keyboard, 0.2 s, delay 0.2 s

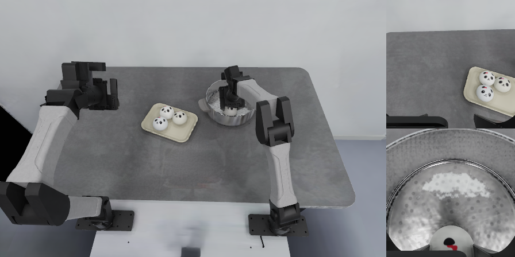R 162 839 685, -2 89 46, 100 -1 5, 58. L -316 606 526, 4 65 75, 100 1 -6, 74. Camera 866, -1 82 57, 100 2 0

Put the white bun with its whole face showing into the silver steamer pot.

R> r11 w2 i1 z16
